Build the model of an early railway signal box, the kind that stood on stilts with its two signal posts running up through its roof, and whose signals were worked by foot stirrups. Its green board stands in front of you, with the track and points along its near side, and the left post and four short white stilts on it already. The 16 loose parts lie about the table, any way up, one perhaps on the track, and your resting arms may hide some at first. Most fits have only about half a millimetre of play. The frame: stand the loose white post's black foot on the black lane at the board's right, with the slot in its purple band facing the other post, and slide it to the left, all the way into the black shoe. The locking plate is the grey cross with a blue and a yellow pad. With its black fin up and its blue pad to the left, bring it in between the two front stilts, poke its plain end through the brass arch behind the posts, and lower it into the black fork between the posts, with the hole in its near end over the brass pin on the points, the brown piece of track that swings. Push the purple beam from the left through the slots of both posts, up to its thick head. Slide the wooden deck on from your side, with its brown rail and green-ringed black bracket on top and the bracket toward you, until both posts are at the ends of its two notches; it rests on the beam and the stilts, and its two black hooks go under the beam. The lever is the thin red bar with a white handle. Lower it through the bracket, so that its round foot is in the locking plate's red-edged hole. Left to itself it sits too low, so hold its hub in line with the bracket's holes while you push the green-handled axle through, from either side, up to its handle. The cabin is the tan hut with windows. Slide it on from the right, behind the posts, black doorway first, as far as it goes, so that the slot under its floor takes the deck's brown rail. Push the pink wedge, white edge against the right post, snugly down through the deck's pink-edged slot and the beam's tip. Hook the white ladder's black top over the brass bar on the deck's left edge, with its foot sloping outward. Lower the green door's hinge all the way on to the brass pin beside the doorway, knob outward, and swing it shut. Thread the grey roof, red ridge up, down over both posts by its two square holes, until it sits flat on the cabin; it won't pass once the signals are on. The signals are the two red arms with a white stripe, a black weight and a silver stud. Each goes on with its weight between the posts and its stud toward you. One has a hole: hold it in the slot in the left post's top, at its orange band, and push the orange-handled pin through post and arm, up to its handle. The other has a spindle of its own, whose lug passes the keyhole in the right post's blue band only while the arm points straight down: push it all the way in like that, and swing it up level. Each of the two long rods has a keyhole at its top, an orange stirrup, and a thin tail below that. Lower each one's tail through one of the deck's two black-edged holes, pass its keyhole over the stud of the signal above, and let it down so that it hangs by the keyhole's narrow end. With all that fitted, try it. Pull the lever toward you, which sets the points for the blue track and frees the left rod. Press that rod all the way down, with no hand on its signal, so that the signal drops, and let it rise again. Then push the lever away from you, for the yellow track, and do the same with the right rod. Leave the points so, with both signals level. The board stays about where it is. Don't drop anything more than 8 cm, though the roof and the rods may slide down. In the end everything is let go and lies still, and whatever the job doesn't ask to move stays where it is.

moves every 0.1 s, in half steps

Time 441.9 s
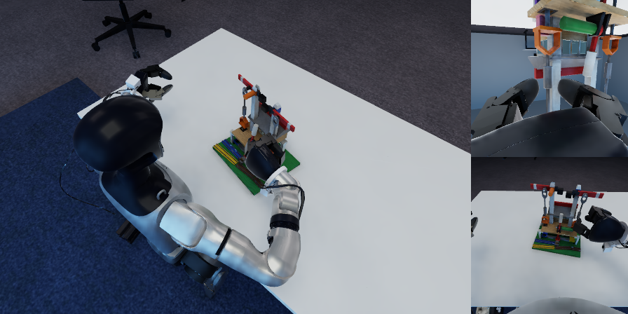C553 R521654380538522590408498540022e518648297 L446645434598513515491466594020e401672379

R502508496
R504508497
R501506498
R500504500
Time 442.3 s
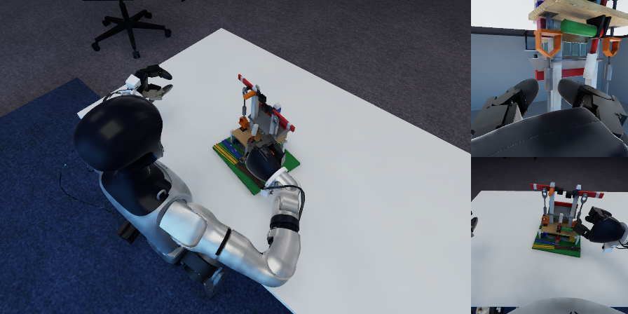C553 R522654380538523589408498540022e518648297 L446645434598513515491466594020e401672379

hold
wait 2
R505502509
R507504517498502499500
R509504518
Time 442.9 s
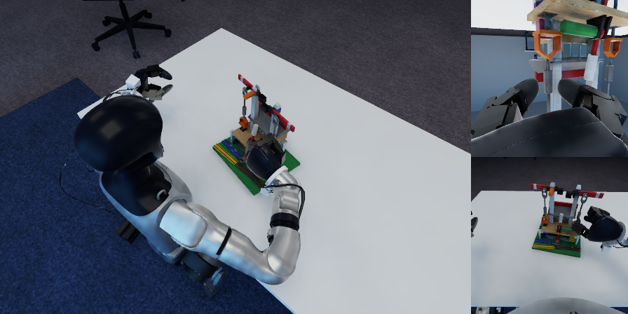C553 R522655381539523589409498540022e518649298 L446645434598513515491466594020e401672379

R508504515
R508504515
R507502514
R507502514
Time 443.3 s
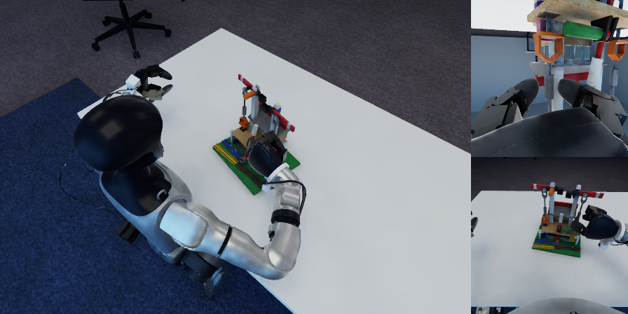C553 R524656384539524589409498541022e519650301 L446645434598513515491466594020e401672379

R507502514
R504502511
R502500505e505488504
Re504486502
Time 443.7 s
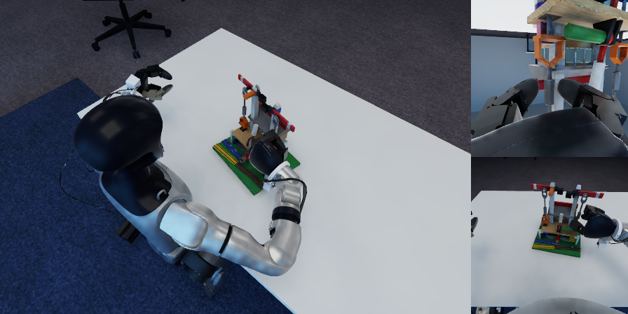C553 R524657385539524589409499541022e519650303 L446645434598513515491466594020e401672379

R499496502
R500496500
R502492501
R502492501
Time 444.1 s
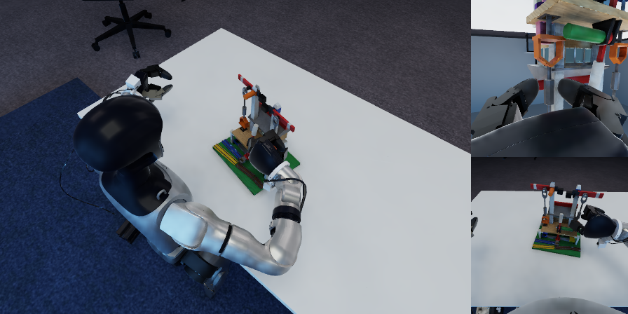C553 R524657385539524589409499541022e519649303 L446645434598513515491466594020e401672379

R500494500
hold
hold
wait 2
R499500502500500500495
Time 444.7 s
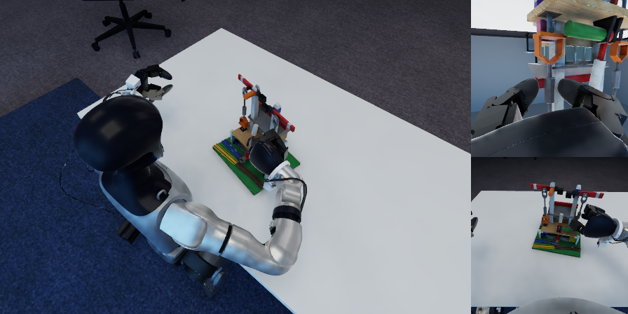C553 R524656385539524589409499541022e519649303 L446645434598513515491466594020e401672379

R500500500500500500495
R500500500500500500492
R500502500500500500492
R500502500500500500492
